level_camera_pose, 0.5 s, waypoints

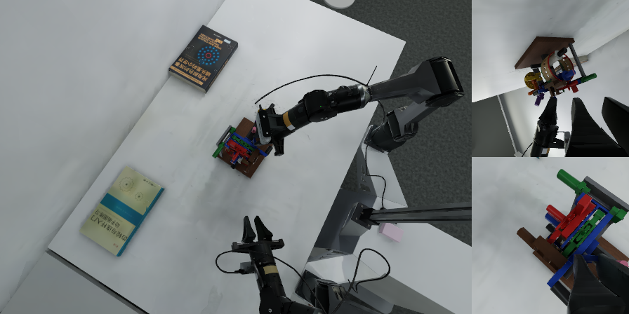R 66 701 242, -58 81 -9, -16 0 99, 18. L 44 699 -3, -21 47 86, -93 -36 -3, 27. Camera 876, 0 97 26, 100 0 0
R517675310442581491484500599018 L511675249479547586407464497027

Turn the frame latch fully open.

R516676311441581508522507597013 L511675249479547586407464497026
